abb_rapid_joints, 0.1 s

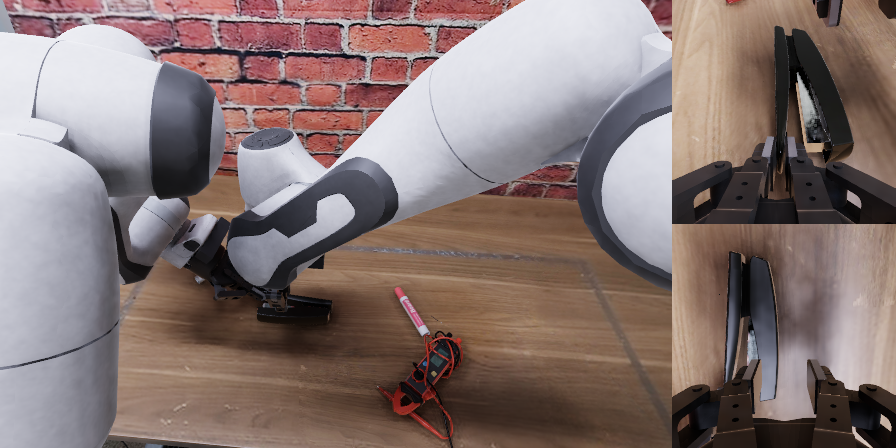R joints 18 21 25 -120 -13 139 97, 428 143 109, 0 0 -100, -100 1 0, 33. L joints -8 34 22 -121 -63 108 115, 492 207 35, -10 -77 -63, -98 17 -4, 7. Camera -19 49 701, 74 0 -67, 3 -100 3
T_ROB_R: MoveAbsJ [18.1,21.4,25.0,-120.3,-13.4,138.8,97.5], vmax, fine, tool0;
T_ROB_R: g_MoveTo 32.7;
T_ROB_L: MoveAbsJ [-7.7,33.8,21.5,-120.6,-62.8,107.7,114.5], vmax, fine, tool0;
T_ROB_L: g_MoveTo 7.0;

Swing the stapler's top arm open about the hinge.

T_ROB_R: MoveAbsJ [22.5,30.1,22.4,-111.7,-17.0,138.3,101.5], vmax, fine, tool0;
T_ROB_R: g_MoveTo 32.4;
T_ROB_L: MoveAbsJ [-7.6,35.0,22.2,-118.0,-59.6,105.6,111.8], vmax, fine, tool0;
T_ROB_L: g_MoveTo 0.0;
